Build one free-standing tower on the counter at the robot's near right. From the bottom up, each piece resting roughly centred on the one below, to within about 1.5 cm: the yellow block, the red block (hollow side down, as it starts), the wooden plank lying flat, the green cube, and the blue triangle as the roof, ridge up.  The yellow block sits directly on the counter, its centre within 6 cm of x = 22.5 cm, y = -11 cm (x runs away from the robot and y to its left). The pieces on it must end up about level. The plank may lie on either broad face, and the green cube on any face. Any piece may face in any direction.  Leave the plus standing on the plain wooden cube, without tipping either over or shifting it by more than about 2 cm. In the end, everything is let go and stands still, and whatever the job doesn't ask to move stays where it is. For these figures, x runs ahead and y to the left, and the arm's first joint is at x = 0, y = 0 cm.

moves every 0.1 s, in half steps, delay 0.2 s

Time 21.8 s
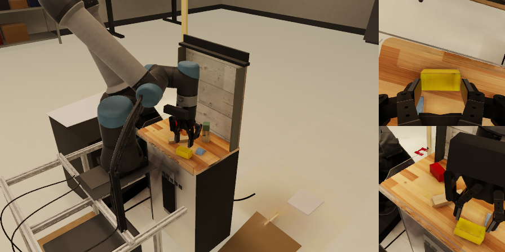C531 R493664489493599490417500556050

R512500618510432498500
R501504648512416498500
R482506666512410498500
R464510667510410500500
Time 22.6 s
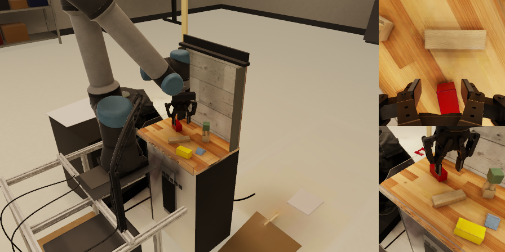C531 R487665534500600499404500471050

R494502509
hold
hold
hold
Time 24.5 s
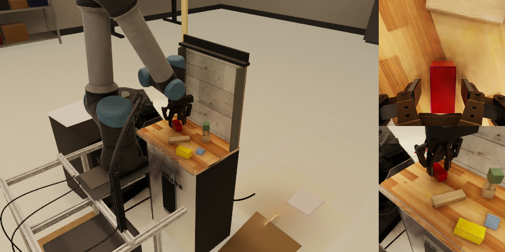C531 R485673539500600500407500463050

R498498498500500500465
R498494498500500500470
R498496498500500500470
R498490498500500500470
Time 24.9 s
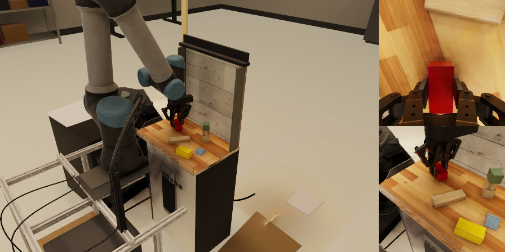C531 R484673539500600500407500463030

R500486500
R500476500
R500470500
R500476500
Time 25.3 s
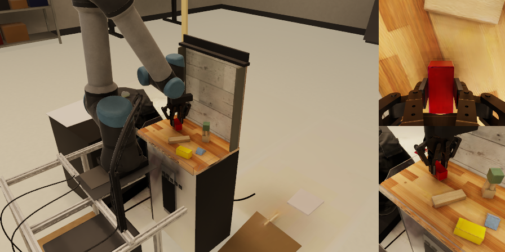C531 R484671539500600500407500463030

R500488500
hold
hold
hold
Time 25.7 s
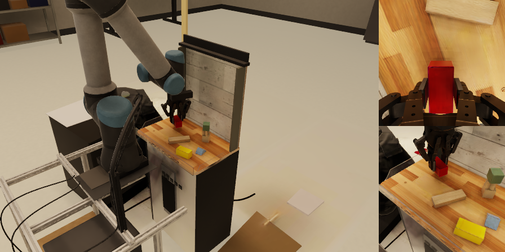C531 R484668539500600500407500463030

R505496493500504500490
R517492472500516500490
R532484441500530500490
R542480411500546500490
R542478386500556500490
R535478373500564502490
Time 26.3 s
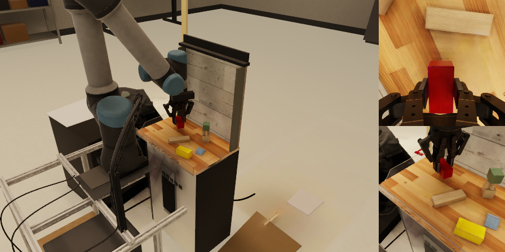C531 R489665531500600500403500477030

R524482367500568502490
R514486369500572500490
R502492378500570500490
R492496394500564500490
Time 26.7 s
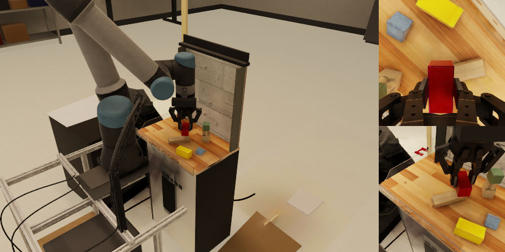C531 R495662507500600500402500518030

R486502413500554500490
R486504435500542500490
R489504461500528500490
R493502483500512502490
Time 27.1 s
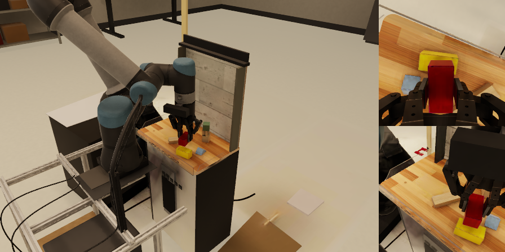C531 R494661491500600500414500552030

R495504497
R496502501
hold
hold
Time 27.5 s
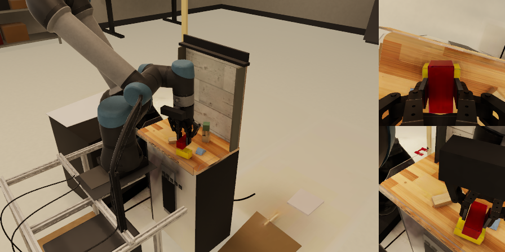C531 R493661489500600500417500556030

hold
hold
R500506500
R500512500
R500516500
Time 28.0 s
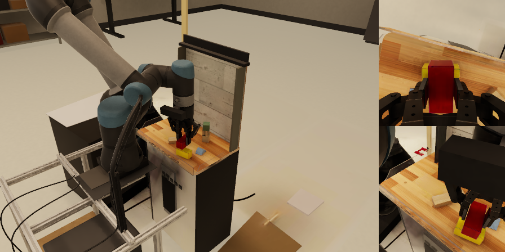C531 R493661489500600500417500556030

R498518500
R498516500
R498514500
R500510500
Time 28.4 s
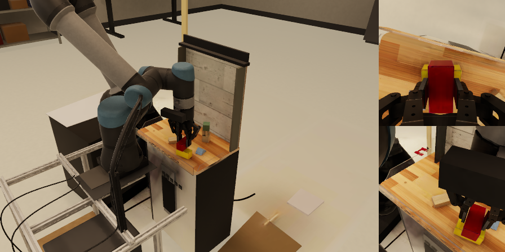C531 R493664489500600500417500556030

R498508500
R498506500500500500519
R498504500500500500519
R500502500500500500519
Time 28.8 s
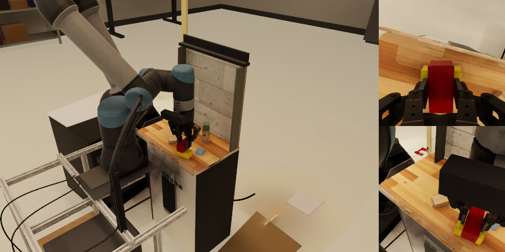C531 R493665489500600500417500556030

R498500500500500500514
R498494500
R500486500
R500476500
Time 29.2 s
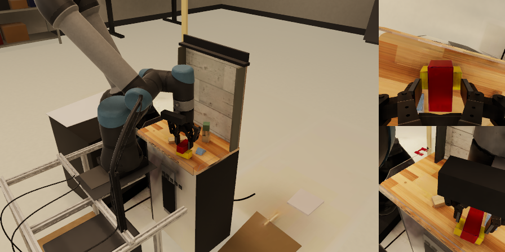C531 R493665489500600500417500556049

R502468500
R502464500
R504464499
R504464499
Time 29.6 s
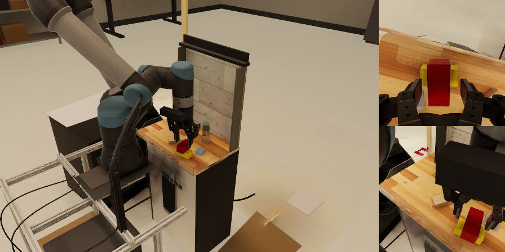C531 R492661489499600500417500556049

R504464499
R502464500
R502476500
R504474499
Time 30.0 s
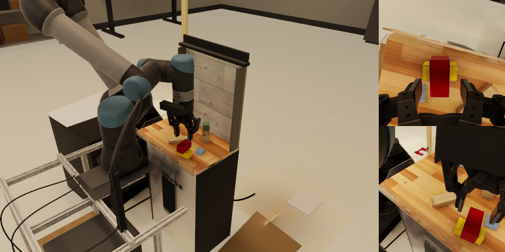C531 R492655489499600500417499556049

R504472499
R504462499
R502464500
R502464500
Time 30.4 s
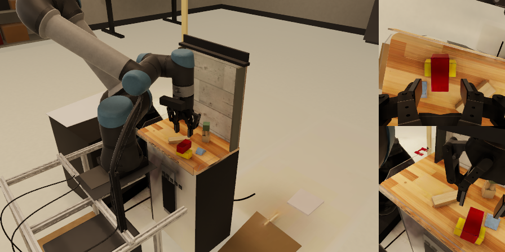C531 R492650489499600500417499556049

R502464500
R502462500
R504474499
R502486500
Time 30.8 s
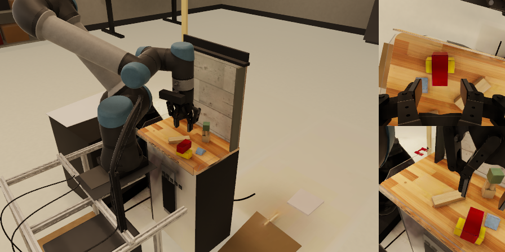C531 R492644489499600500417499556049

hold
hold
hold
hold
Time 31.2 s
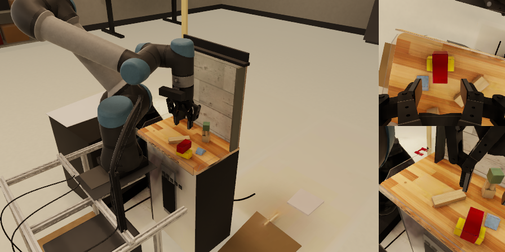C531 R492643489500600500417500556049

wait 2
R502500502500502500500
R503506506500506500500
R504512511500512500500
R505520517500518500500
R504528524500524500500
R504534530500528500500
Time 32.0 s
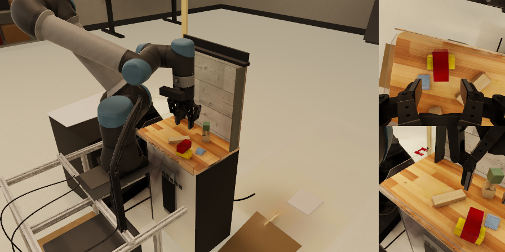C531 R494644490500600500421500561049

R503538536500532502500
R499542541500534502500
R496546543500538502500
R490548545500538500500
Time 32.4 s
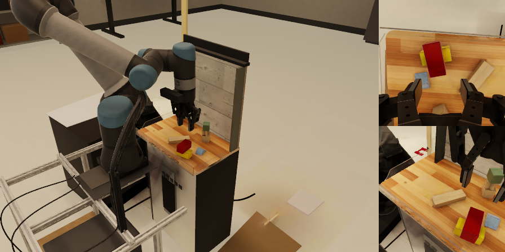C531 R495650496500600500434500575049

R486548545500540502500
R482546546500538502500
R479544542500538502500
R477542541500534500500
